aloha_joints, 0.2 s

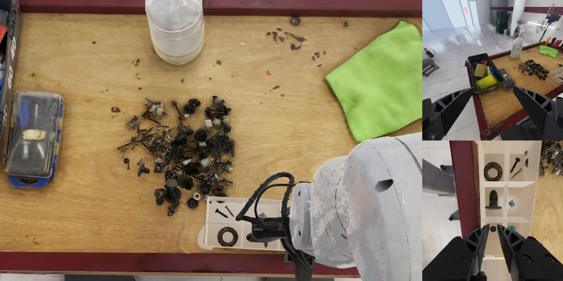R joints 45 -97 -85 -132 101 -5 4, 247 -156 24, 0 7 -100, 100 -4 0, 17. L joints 130 -62 -167 -128 -15 49 -82, 259 414 233, 75 -30 -59, -39 -92 -2, 90. Camera 162 -24 918, 26 0 -96, 2 -100 0
[2.269, -1.089, -2.918, -2.243, -0.268, 0.854, -1.439, 1.00, 0.789, -1.696, -1.490, -2.303, 1.761, -0.079, 0.067, 0.19]

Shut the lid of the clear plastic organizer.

[2.269, -1.089, -2.918, -2.243, -0.268, 0.854, -1.439, 1.00, 0.789, -1.696, -1.488, -2.300, 1.762, -0.077, 0.068, 0.28]
